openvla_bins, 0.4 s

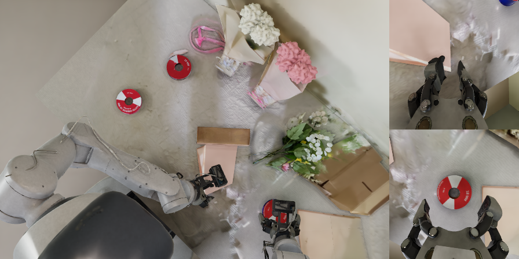R 289 300 1299, 5 -38 92, 99 10 -1, 121. L 49 224 1315, 48 14 86, 38 85 -35, 27. Camera 1368, 0 -13 -99

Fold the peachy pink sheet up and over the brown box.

128 126 139 128 128 128 255 128 130 139 128 128 128 54
